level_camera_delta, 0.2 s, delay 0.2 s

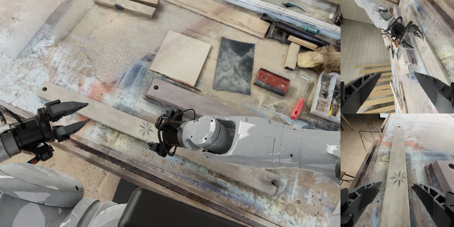R -49 779 203, -64 73 26, 38 0 92, 78. L -228 612 208, 82 33 47, -26 94 -22, 78. Camera 835, 0 95 32, 100 0 0

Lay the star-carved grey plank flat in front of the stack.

R503491500500500500501 L500500500500500500501
